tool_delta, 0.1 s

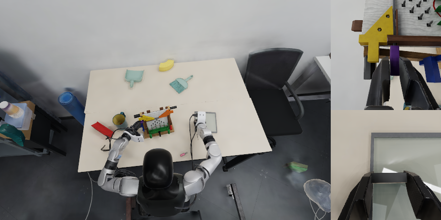R 204 1095 518, 6 71 70, 100 0 -8, 40. L -166 939 432, 53 18 83, 6 97 -25, 12. Camera 1110, -2 88 48, 100 2 0

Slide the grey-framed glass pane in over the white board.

R500500500500500500460 L505500504500500500488
